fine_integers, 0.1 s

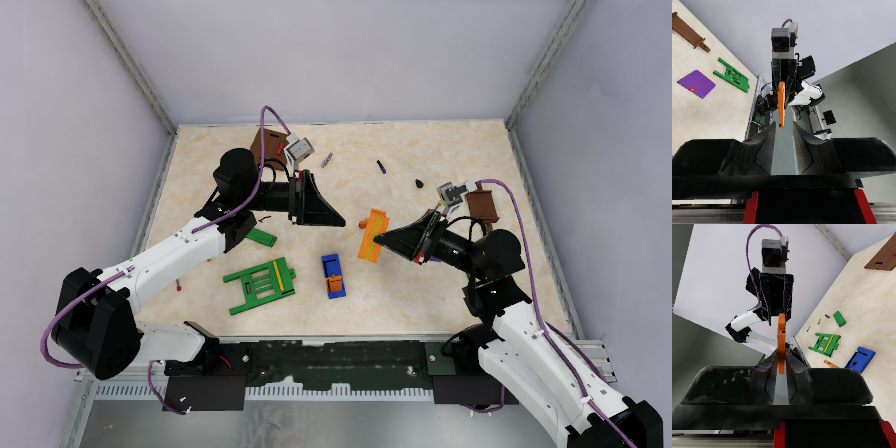R 181 -90 288, 43 89 15, 52 -11 -85, 10. L 211 -9 306, -7 -100 -1, -52 3 85, 26. Camera -108 -19 862, 48 3 -88, 0 -100 -3
18120,-9038,28758,-14697,-633,-8149,986,21078,-883,30631,15152,-4797,3752,2616

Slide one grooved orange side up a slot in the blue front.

18416,-8619,29247,-13963,-2,-8564,0,20833,-1035,30715,15072,-4855,3738,2583
